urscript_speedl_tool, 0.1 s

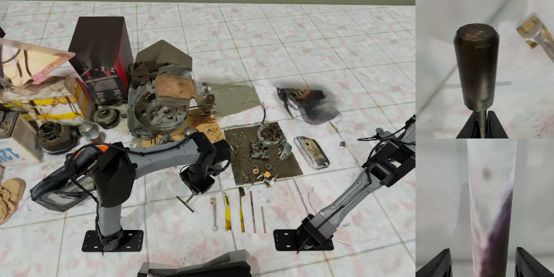R 752 865 493, 5 100 1, 99 -5 16, 48. L -30 799 325, -8 98 -16, 74 -5 -67, 8. Camera 881, 1 82 57, 100 -1 0

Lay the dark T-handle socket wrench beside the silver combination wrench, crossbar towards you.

speedl(in_tool([0.000, 0.000, 0.000, 0.00, 0.00, 0.00]), a=5) # right
rq_move(129) # right
speedl(in_tool([-0.068, 0.008, 0.144, -0.17, -0.27, -1.45]), a=5) # left
rq_move(255) # left
